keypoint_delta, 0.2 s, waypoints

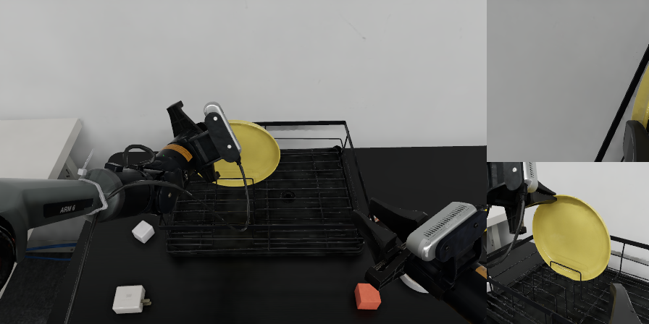R 153 407 271, -55 13 82, 83 1 56, 28. L -78 426 479, 28 33 90, 38 82 -42, 3. Camera 679, -3 73 68, 100 4 0

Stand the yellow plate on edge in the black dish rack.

R499499500498502498506503502 L498524500503501497507508494
